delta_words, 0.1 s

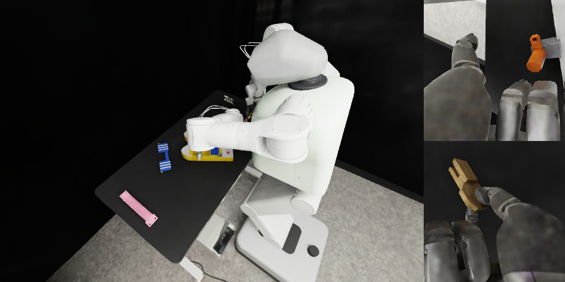R 254 865 1017, -55 83 -9, -78 -48 40, 3, tips -38 -90 190, -39 -101 192, -24 -79 96, -4 -83 91, 16 -88 80. L 178 836 783, 27 93 -25, -20 31 93, 92, tips -57 44 199, -58 153 198, -25 76 100, -5 79 94, 14 83 85. Camera 935, 0 74 67, 100 0 0

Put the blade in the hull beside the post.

R right 1 down 1 near 12 tipnear 3 cw 3 tipleft 1 close 3t500500500i500501500r500500500l500500500 L right 0 tipaway 0 open 3t500500500i500500500r500500500
